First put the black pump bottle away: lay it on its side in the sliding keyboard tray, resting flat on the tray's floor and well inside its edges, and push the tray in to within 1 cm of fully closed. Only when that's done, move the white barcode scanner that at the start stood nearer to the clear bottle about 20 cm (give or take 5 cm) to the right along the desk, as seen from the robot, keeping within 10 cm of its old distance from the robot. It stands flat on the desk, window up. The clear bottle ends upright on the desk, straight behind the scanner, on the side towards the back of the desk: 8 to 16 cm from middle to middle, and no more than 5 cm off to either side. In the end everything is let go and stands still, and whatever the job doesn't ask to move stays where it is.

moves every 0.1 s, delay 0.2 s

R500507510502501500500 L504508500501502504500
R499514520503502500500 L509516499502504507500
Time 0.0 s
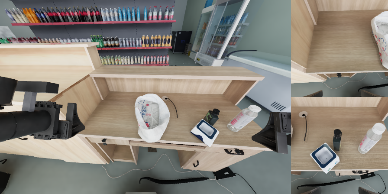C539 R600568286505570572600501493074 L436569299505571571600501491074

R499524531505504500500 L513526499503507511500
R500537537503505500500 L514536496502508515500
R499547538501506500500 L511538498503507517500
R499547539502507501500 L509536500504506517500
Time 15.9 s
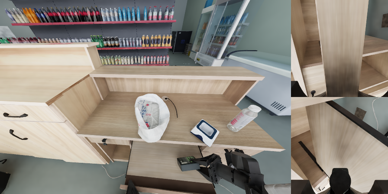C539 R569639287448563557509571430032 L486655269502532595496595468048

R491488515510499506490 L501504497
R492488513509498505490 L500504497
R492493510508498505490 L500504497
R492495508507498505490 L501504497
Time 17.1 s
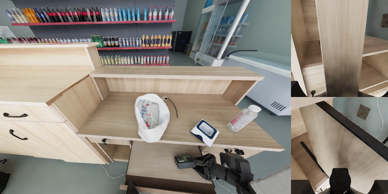C539 R568645291445558560505574433032 L486655269502532595496595468048

R496492502504499502490 L500504497
R497495500 L500504497
R499498499 L501504497
R499500498 L501504497
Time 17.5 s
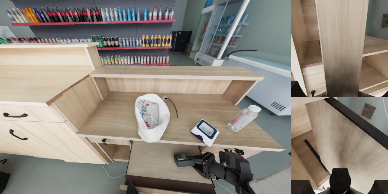C539 R567642292444554562504577436032 L486655269502532595496595468048

R500501497 L501504497
R500502497 L500504497
R500502497 L500504497
R500502497 L501504498
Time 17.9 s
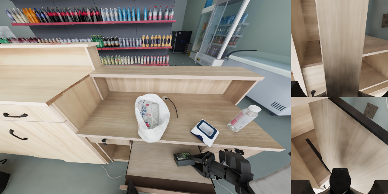C539 R566642293443553563503578437032 L486655269502532595496595468048

R500501498 L501504498
L501504497
L500504498
L501504498
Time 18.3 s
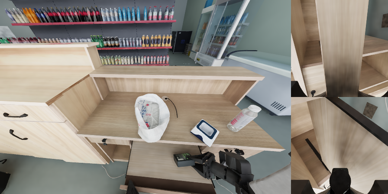C539 R566642292443553562503577437032 L486655269502532595496595468048

R500504499 L501504498
R500507499 L501504498
R500508499 L500504498
R501509500 L500503498
R501507503 L500503498
R501505504 L500503498
R501505506 L500503499
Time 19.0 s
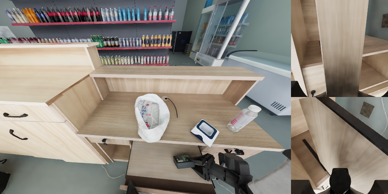C539 R566645290443555561503576435032 L486655269502532595496595468048

R501507506 L500503499
R502508506 L500503499
R502510506 L500503499
R503512506 L500503499
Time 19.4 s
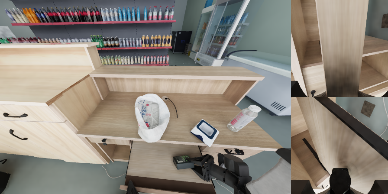C539 R566645290442553561503577436032 L486655269502532595496595468048

R504513506 L500503499
R504516505499501497490 L500503499
R500500500500500500490 L500503499
R500500500 L500503499
